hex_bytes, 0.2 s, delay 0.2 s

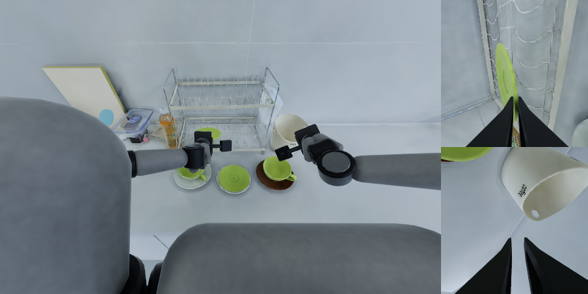R 314 396 400, 38 66 64, -36 -54 77, 15. L -62 468 493, 6 54 84, -2 84 -54, 6. Base. Camera 564, 0 72 70, 100 0 0

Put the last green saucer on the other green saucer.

800800800800800800D298C09107047A78F889EFFF800800800
